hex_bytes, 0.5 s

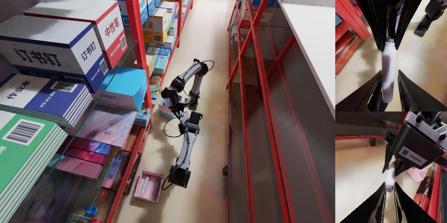R 86 881 603, 29 51 -81, -75 -41 -53, 20. L 104 913 549, -21 79 58, 94 0 33, 35. Camera 1130, 0 80 59, 100 0 0

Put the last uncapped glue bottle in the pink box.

8087F080F80E80B7FFDA67FB7FE80680B804802DA3
